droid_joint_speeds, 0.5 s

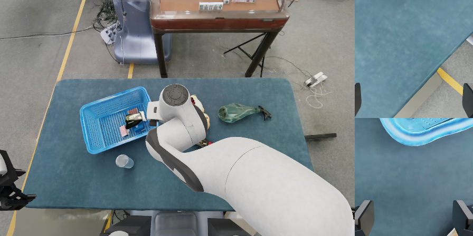R joints 3 16 25 -125 -6 147 -103, 519 41 153, 9 12 -99, 100 -2 9, 67. L joints 24 -40 15 -152 11 112 35, 253 471 309, 0 0 -100, -75 -66 0, 85. Camera 271 -22 872, 36 4 -93, 3 -100 -3

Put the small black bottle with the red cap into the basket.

[-0.25, -0.36, -0.08, -0.63, 0.77, 0.37, -0.63, 0.22, 0.00, 0.00, 0.00, 0.00, 0.00, 0.00, 0.00, 0.00]
